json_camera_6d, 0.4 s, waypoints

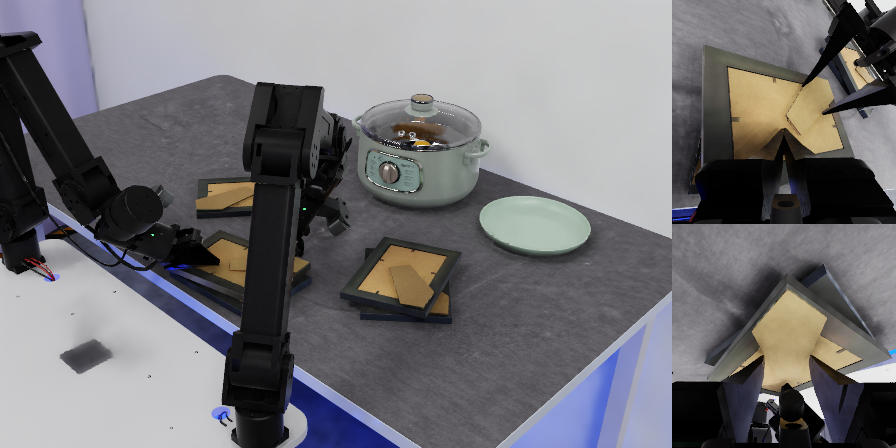R -117 55 1348, -53 75 40, 10 52 -85, 44. L -205 62 1339, 77 32 55, 62 -17 -76, 0. Camera 772, 1 -86 -50
{"right": {"position": [-0.117, 0.055, 1.348], "rotation": [0.845, 0.408, 0.346, 0.099, 0.515, -0.851], "gripper": 0.044}, "left": {"position": [-0.205, 0.062, 1.339], "rotation": [0.153, -0.930, 0.334, 0.621, -0.172, -0.764], "gripper": 0.000}}

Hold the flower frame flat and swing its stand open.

{"right": {"position": [-0.119, 0.048, 1.344], "rotation": [0.919, 0.278, 0.280, 0.102, 0.519, -0.849], "gripper": 0.000}, "left": {"position": [-0.209, 0.069, 1.343], "rotation": [0.188, -0.923, 0.335, 0.629, -0.149, -0.763], "gripper": 0.000}}
